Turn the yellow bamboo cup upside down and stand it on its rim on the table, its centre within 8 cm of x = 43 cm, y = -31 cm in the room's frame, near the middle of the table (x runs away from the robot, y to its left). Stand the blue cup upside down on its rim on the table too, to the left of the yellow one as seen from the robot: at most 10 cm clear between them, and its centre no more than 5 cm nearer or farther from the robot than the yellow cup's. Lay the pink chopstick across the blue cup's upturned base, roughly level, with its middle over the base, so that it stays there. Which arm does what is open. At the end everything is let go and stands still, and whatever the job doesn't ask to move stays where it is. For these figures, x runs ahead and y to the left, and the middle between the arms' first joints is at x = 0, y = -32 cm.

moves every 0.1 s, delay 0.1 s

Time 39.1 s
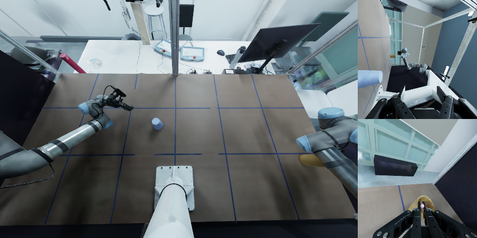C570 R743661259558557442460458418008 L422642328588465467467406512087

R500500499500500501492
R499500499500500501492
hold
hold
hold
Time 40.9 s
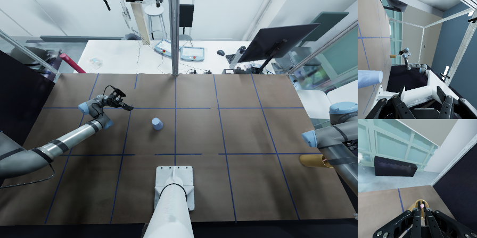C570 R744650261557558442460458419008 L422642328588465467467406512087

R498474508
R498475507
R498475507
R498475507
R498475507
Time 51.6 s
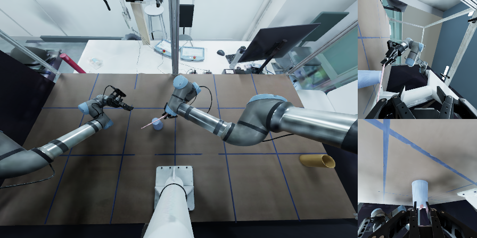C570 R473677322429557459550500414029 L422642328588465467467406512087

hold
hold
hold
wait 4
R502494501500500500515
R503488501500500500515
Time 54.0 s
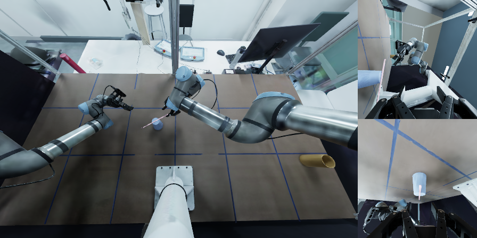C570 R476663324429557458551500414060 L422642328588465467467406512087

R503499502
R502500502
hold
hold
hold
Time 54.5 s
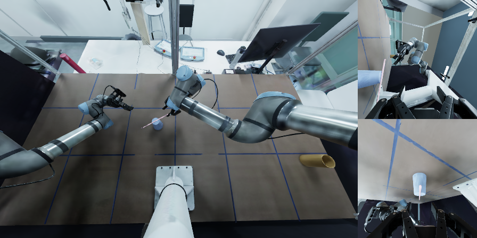C570 R477663325429557458550500414060 L422642328588465467467406512087

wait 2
R506501501
R524504507501498501500
R554507514503495502500
R591509522504490503500
R632511527506486504500
R614509522505488504500
R646509521507485504500
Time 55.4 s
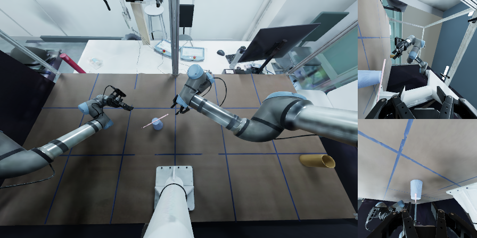C570 R496665330431557455556503417060 L422642328588465467467406512087

R611506514505488503500
R650505511507484503500
R617503507505488503500
R663502500508483503500
R628501498506487502500
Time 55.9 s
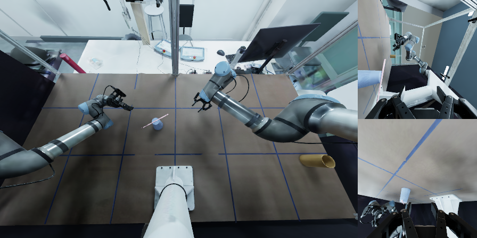C570 R535668335436557449567510426060 L422642328588465467467406512087

R675500487508482502500
R637499487507486501500
R603499489505489501500
R642497476507485500500
R612497479506488500500
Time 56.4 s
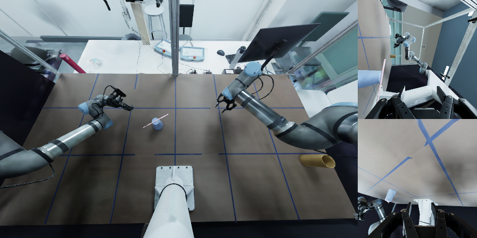C570 R578668333443560444577516438060 L422642328588465467467406512087

R669495460508482499500
R636496465507486499500
R603497472505489499500
R639495453507485497500
R608496462506488498500
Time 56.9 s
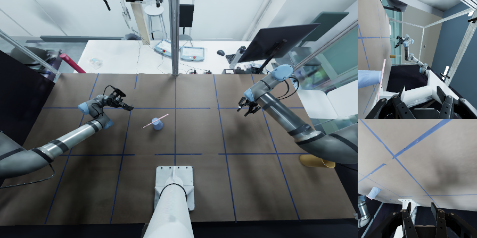C570 R618667325451564441585519451060 L422642328588465467467406512087

R658494436508483496500
R625495447507486496500
R594496458505489497500
R621495437506486495500
R593496450505489496500
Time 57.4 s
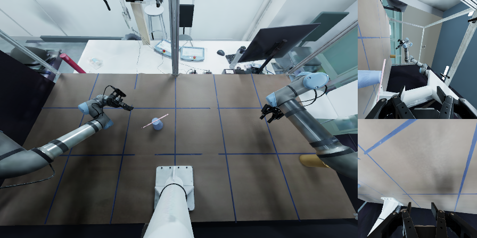C570 R659666309463570439592519466060 L422642328588465467467406512087

R631494422507485493500
R602495436505488495500
R625494414507485492500
R594495432505488494500
R608494414506486492500
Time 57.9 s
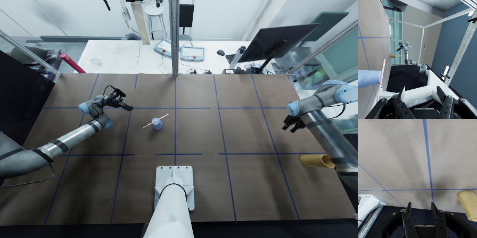C570 R690665291475575439596515478060 L422642328588465467467406512087

R579495434504489493500
R588494420505488491500
R588494413505488490500
R586493410504488490500
R575494417504489490500
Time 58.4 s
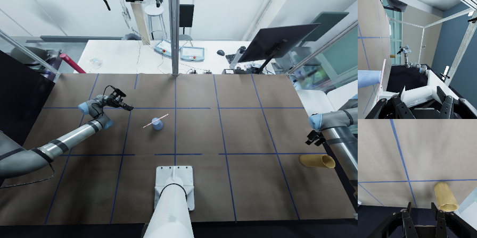C570 R719663267489580441599507491060 L422642328588465467467406512087

R555495435503491492500
R535496457502494495500
R519497475501496497500
R509498488
R504499495
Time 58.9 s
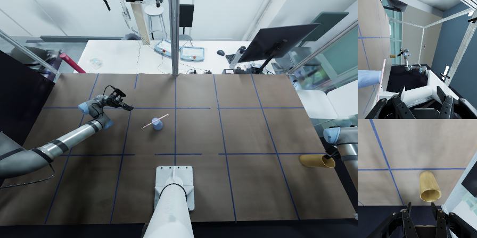C570 R735662249500582442600500499060 L422642328588465467467406512087

R501499498
hold
hold
hold
hold
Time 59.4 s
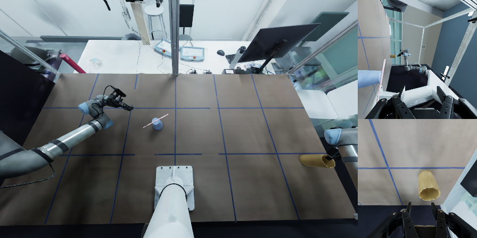C570 R736662248500582443600500500060 L422642328588465467467406512087

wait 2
R500506499500500500494
R500512497500500500494
R500513497500500500494
R500517494500501500485
R500519493500501500489
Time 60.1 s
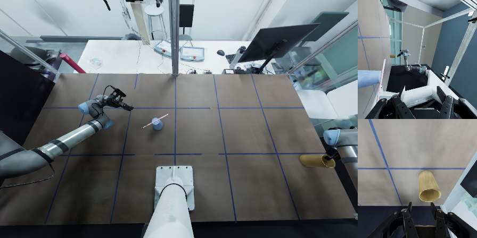C570 R735663248501582443600500501055 L422642328588465467467406512087

R500521493500501500491
R500518494500500500491
R500519494500500500487
R499519493500500500491
R499521493499500500491
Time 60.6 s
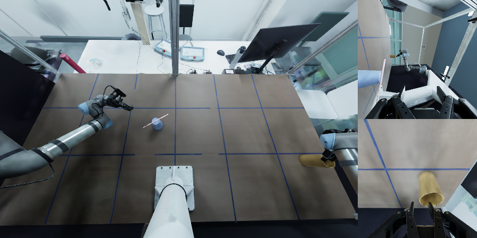C570 R735669246501582443600500500045 L422642328588465467467406512087

R499518493499501500491
R500519493499501500490
R500520493500501500494
R500517494500500500494
R500512495500500500464
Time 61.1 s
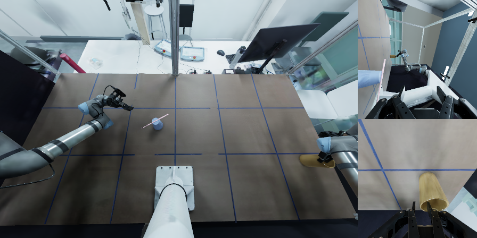C570 R735674245500582443600500500034 L422642328588465467467406512087

R500508497500500500467
R500504498500500500470
R500503499500500500470
R501502499500500500480
R500501499500500500491
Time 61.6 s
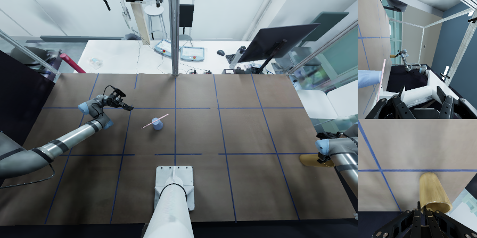C570 R735676244500582443600500500009 L422642328588465467467406512087

R500498499500500500491
R500498499500500500491
R500498499
hold
hold
hold
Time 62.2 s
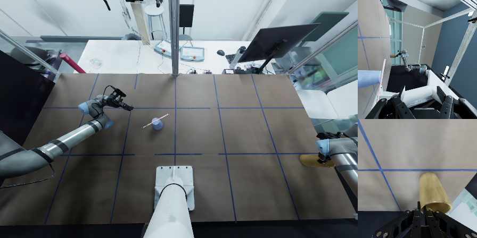C570 R735676244500582443600500500009 L422642328588465467467406512087

R501494500
R501488500
R500483500
R500483501
R500481501
R500480502
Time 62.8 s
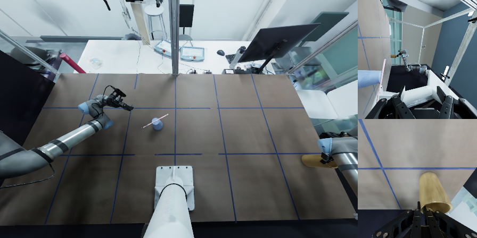C570 R735673243500582443600500500009 L422642328588465467467406512087

R500480501
R500481502
R500482501
R500483502
R500484502
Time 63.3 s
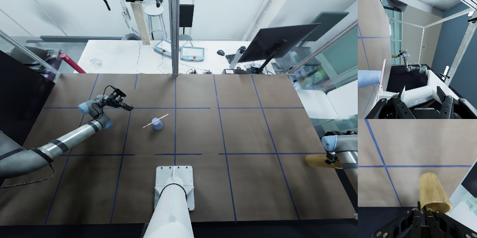C570 R735667243500582443600500500009 L422642328588465467467406512087

R500485502
R499487502
R499488501
R499490501
R500491501
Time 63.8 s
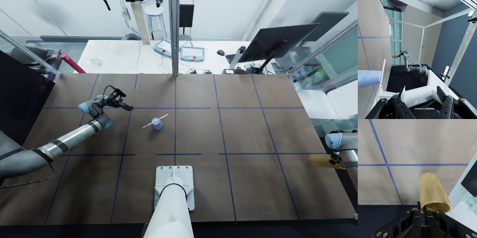C570 R735662243500582443600500500009 L422642328588465467467406512087

R500492502
R500493502
R500493502
R500494502
R500494502
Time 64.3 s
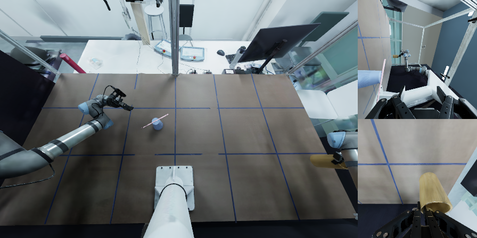C570 R735660243500582443600500500009 L422642328588465467467406512087

R500495502
R500495502
R500495502
R500496502
R500496502
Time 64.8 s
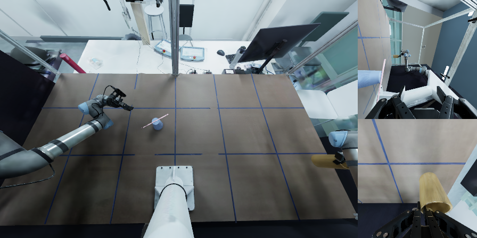C570 R735658243500582443600500500009 L422642328588465467467406512087

R500496501
R500496501
R500496501
R500496502
R500496502
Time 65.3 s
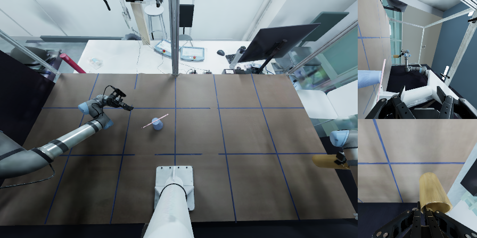C570 R735657243500582443600500500009 L422642328588465467467406512087

R500496502
R500497502
R500498502
R500499502
hold
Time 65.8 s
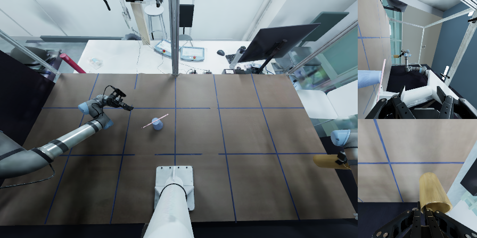C570 R735656243500582443600500500009 L422642328588465467467406512087

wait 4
R498501503
R493503513501500502491
R484506528503499504491
R472510547506498507491
R458513566508497510491
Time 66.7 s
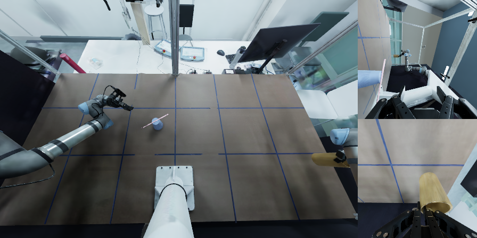C570 R733657248499583444600502501009 L422642328588465467467406512087

R441516585511496513491
R422519600512495517491
R435515581510496514491
R418516588510495517491
R400516595510494520491
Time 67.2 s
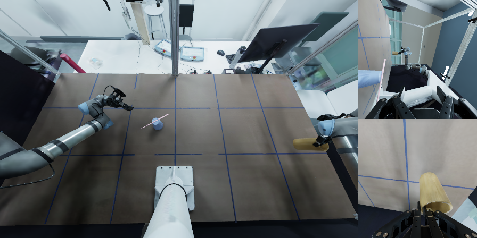C570 R716661271490588453599514506009 L422642328588465467467406512087

R416513576508495517491
R393513585509495521491
R418509561506496516491
R391508570507495521491
R362506576506494526491
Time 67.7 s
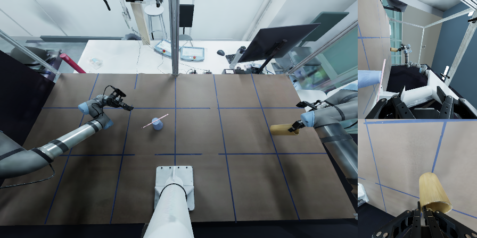C570 R689665295476588460594532513009 L422642328588465467467406512087

R383504561505495522491
R355501563504495527491
R391500544502496521491
R363495545501495526491
R395495532501496520491
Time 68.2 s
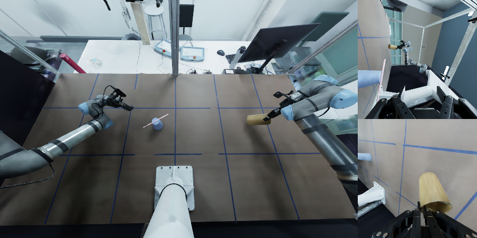C570 R648666315455581462581554521009 L422642328588465467467406512087

R364489532500495526491
R395491522499497520491
R365484521497496526491
R396487514497497520491
R367478511495496526491
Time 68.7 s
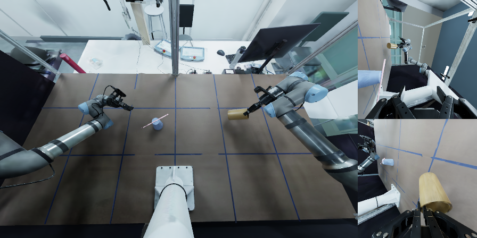C570 R615663323440570460567571524009 L422642328588465467467406512087

R398482506496497520491
R373473502494496525491
R355464495492495529491
R381470494493496524491
R369462488490496527491
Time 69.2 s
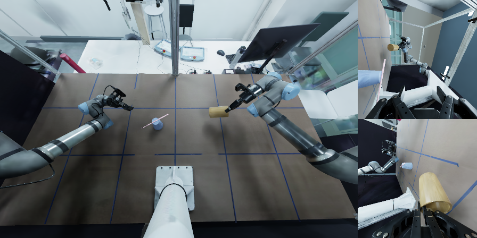C570 R578656325427551454546586522009 L422642328588465467467406512087

R368456482488496529491
R396464484490497523491
R394459480489497524491
R399457478488497523491
R402455476487496523491
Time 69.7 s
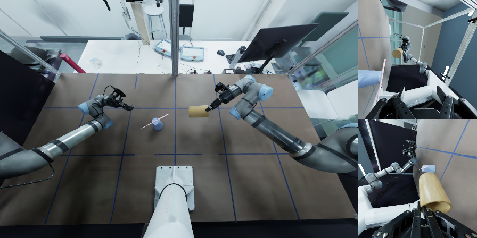C570 R542644320419525447521597514009 L422642328588465467467406512087

R410456476487496521491
R426461479489497518491
R446471483491498513491
R466481489494499509491
R481490493497499505491
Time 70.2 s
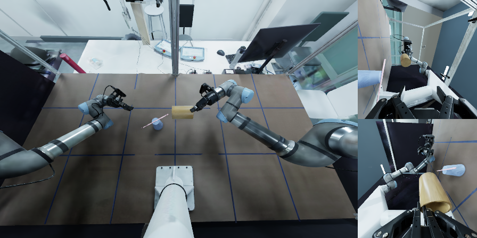C570 R516631313418500443499600502009 L422642328588465467467406512087

R490495496498500503491
R495498498
R498500499
hold
hold
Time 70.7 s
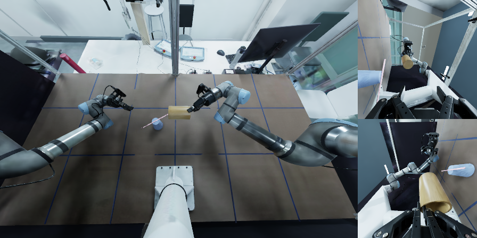C570 R514630312418497443497600500009 L422642328588465467467406512087

hold
L502500500
L507500501500498501500
L516500502500497501500
L527500503499496502500
L537501504499494503500
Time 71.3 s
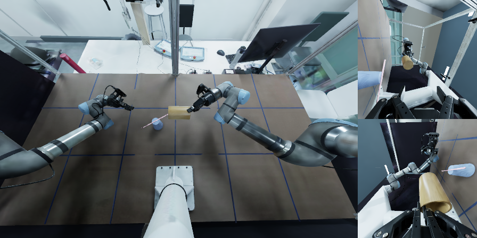C570 R514630312418497443497600500009 L423642329588465468467406512087

L546501504499493504500
L555501502499492505500
L561501500499491506500
L566501497500490507500
L569500493500489508500
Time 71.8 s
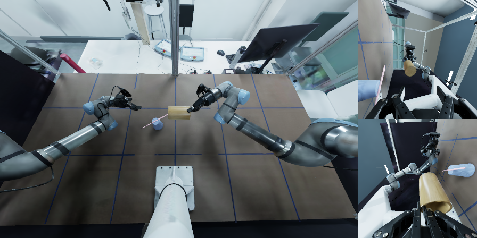C570 R514630312418497443497600500009 L438643330592469475471405510087

L571499488500489509500
L570498484501489510500
L567497479501489511500
L563496474502490511500
L558495470502490512500
